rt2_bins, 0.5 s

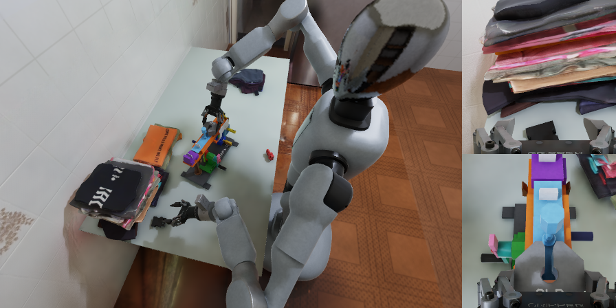R 501 -83 220, 7 50 -87, 99 -12 1, 70. L 522 344 101, 87 22 -44, 13 -97 -21, 77. Camera 134 540 1041, 21 -53 -82, -93 -38 0

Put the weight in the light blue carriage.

0 128 128 128 128 128 128 180 124 135 114 102 130 147 59
